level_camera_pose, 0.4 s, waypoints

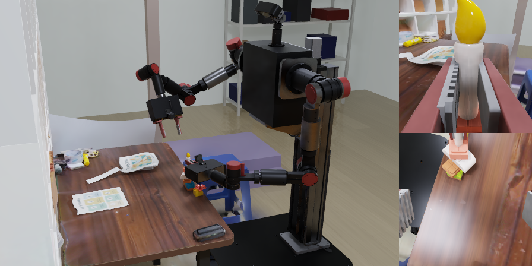R -120 686 1875, 27 87 -41, -82 -1 -57, 70. L -42 781 1782, -57 4 82, 82 0 57, 10. Camera 904, 0 34 94, 100 0 0
R470671719527587459418499443070 L489695696443504582582500557010

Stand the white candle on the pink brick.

R471672719528587460418500443070 L489696696443504582582500557004
